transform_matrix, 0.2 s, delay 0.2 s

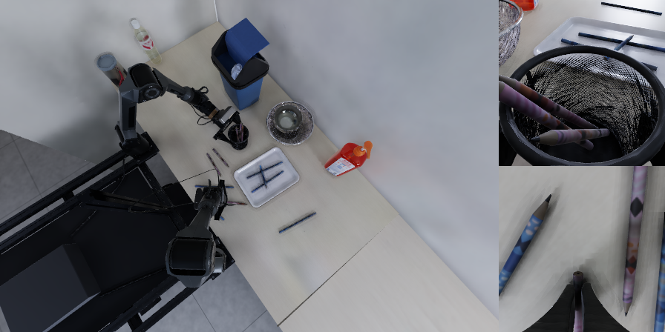R 144 -127 14, 0 0 -100, 70 71 0, 7. L 373 64 67, 23 -88 -41, -97 -26 0, 86. Camera 191 -265 911, 16 21 -97, 79 -61 0
right matrix: -0.712 0.702 0.000 0.144 0.702 0.712 -0.004 -0.127 -0.003 -0.003 -1.000 0.014; gripper: 0.007
left matrix: 0.108 -0.967 0.231 0.373 -0.399 -0.255 -0.881 0.064 0.911 0.003 -0.413 0.067; gripper: 0.086

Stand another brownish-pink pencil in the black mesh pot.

right matrix: -0.604 0.774 0.191 0.158 0.796 0.575 0.189 -0.114 0.036 0.266 -0.963 0.053; gripper: 0.000
left matrix: 0.108 -0.967 0.232 0.373 -0.398 -0.256 -0.881 0.063 0.911 0.003 -0.412 0.067; gripper: 0.070
